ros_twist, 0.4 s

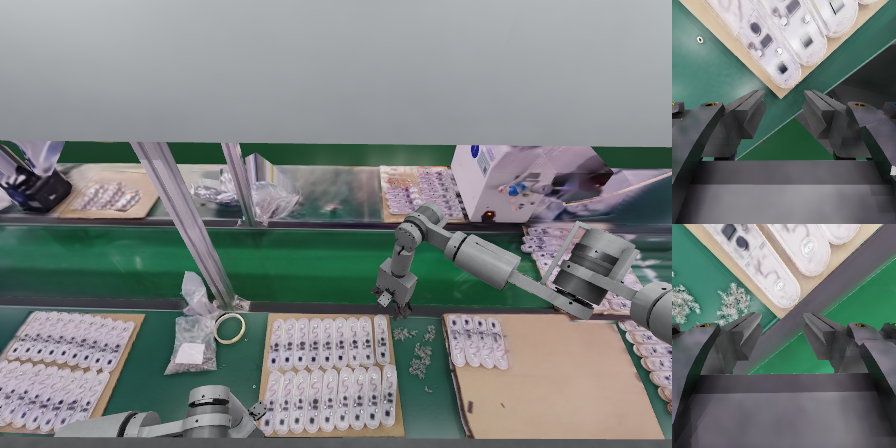R 541 -149 42, 0 0 -100, 69 72 0, 47. L 229 193 40, 0 0 -100, -68 -73 0, 42. Base. Camera 108 0 918, 66 1 -75, 0 -100 -1

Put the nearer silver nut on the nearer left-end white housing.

right_twist: {linear: {x: -0.001, y: 0.006, z: 0.032}, angular: {x: 0.02, y: 0.01, z: -0.01}}
right_gripper: {position: 0.048}
left_twist: {linear: {x: -0.001, y: 0.001, z: 0.011}, angular: {x: 0.00, y: 0.01, z: 0.00}}
left_gripper: {position: 0.029}
cmd_vel: {linear: {x: 0.000, y: 0.000}, angular: {z: 0.000}}
